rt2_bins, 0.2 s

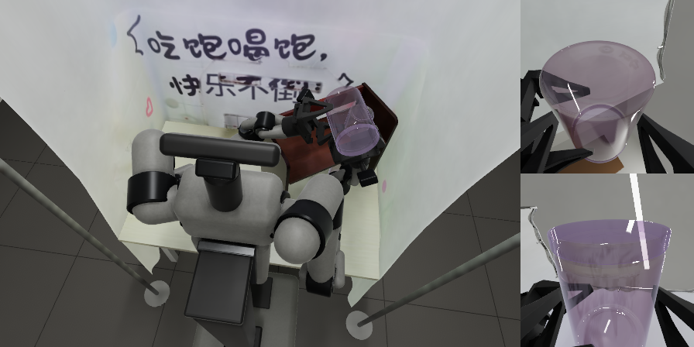R 254 -249 526, -4 36 93, 25 -90 36, 84. L 285 -206 529, -9 -86 50, -7 50 86, 81. Camera -276 -96 1112, 54 7 -84, 14 -99 0

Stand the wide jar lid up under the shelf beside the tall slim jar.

0 128 127 128 128 128 128 73 129 132 127 129 128 128 0
